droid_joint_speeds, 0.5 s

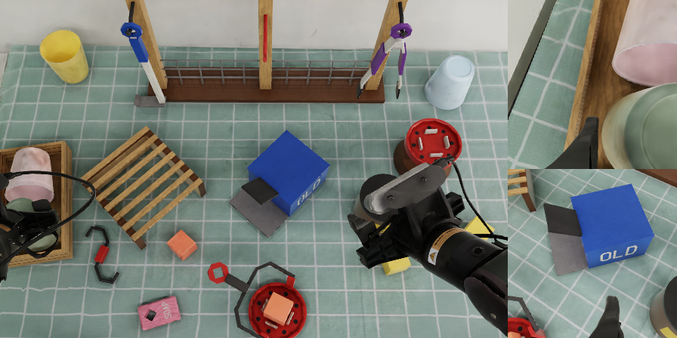R joints 33 55 -45 -2 39 1, 238 -149 209, 60 36 -71, 52 -85 2, 65. L joints 18 69 -28 3 19 -5, 265 388 77, 54 19 -82, 33 -94 0, 76. Camera -4 -1 862, 41 2 -91, 2 -100 -2

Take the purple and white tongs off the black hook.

[-0.33, 0.84, -0.77, -0.48, -0.03, 0.69, 0.35, 0.00, -0.42, -0.12, -0.03, 0.55, 0.03, 0.25]
